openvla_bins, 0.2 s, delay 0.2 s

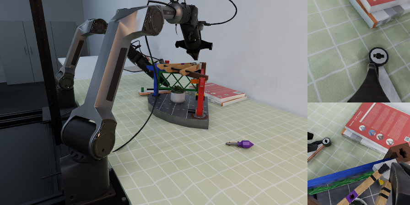R 177 -191 852, 32 45 83, 88 17 -44, 0. L 72 -102 1110, 77 62 13, -1 22 -98, 43. Camera 337, 0 -94 -34

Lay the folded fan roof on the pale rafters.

128 128 128 128 128 128 0 128 128 128 128 128 128 112
